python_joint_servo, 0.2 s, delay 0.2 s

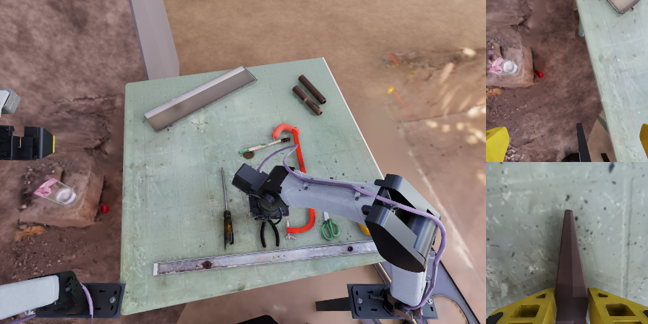R joints 56 118 81 -49 5 50, 233 -85 16, 11 1 -99, 10 -100 0, 22. L joints 12 77 98 -83 5 11, 278 441 313, 48 1 -88, -1 -100 -1, 94. Camera -26 -18 782, 49 0 -87, 0 -100 0
right.servo_j([0.973, 2.059, 1.410, -0.853, 0.088, 0.868])
right.gripper.move(0.022)
left.servo_j([0.202, 1.352, 1.717, -1.445, 0.088, 0.190])
left.gripper.move(0.094)

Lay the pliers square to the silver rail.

right.servo_j([0.974, 2.055, 1.404, -0.845, 0.101, 0.878])
right.gripper.move(0.038)
